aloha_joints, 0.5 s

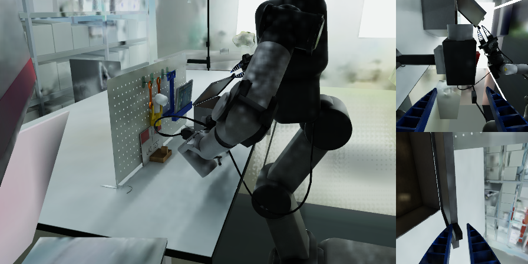R joints -40 -122 113 -135 60 59 -22, 268 -511 268, 85 -23 -48, 46 -12 88, 21. L joints -21 46 -59 -81 -21 -58 -44, 216 -5 155, -4 -100 1, 3 1 100, 72. Camera -49 1175 575, 27 -90 -34, -96 -29 0
[-0.360, 0.806, -1.031, -1.418, -0.363, -1.009, -0.776, 0.71, -0.704, -2.133, 1.968, -2.363, 1.051, 1.031, -0.384, 0.21]

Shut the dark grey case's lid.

[-0.360, 0.806, -1.031, -1.418, -0.363, -1.009, -0.776, 0.72, -0.486, -1.671, 2.084, -2.115, 1.155, 1.578, -0.343, 0.20]
